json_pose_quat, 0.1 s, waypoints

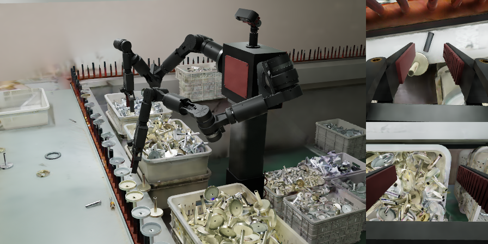R 435 -446 224, -2 -1 -100, -1 -100 1, 86. L 536 22 97, 22 -4 -98, -15 -99 1, 45. Camera 904 1671 935, -33 -88 -34, -94 35 0
{"right": {"position": [0.435, -0.446, 0.224], "rotation": [0.006, 1.000, -0.006, -0.011], "gripper": 0.086}, "left": {"position": [0.536, 0.022, 0.097], "rotation": [0.014, 0.991, -0.072, 0.110], "gripper": 0.045}}

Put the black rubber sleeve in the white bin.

{"left": {"position": [0.537, 0.022, 0.095], "rotation": [0.012, 0.991, -0.076, 0.111], "gripper": 0.046}}
